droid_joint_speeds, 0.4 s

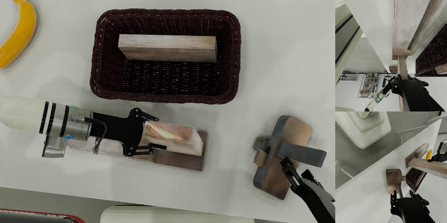R joints -23 52 -158 -109 67 -33 -148, 181 -302 112, 70 31 -64, 31 68 66, 52. L joints -24 -109 121 72 -98 -60 -92, 240 -53 118, -11 -87 -49, 99 -12 0, 28. Camera 134 -200 850, 21 17 -96, 3 -98 -17

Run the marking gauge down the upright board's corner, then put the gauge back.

[0.71, -0.78, -0.42, 0.01, -1.02, -0.06, 1.68, 0.12, -0.23, 0.30, 0.16, 0.63, 0.30, 0.15, -0.97, 1.00]
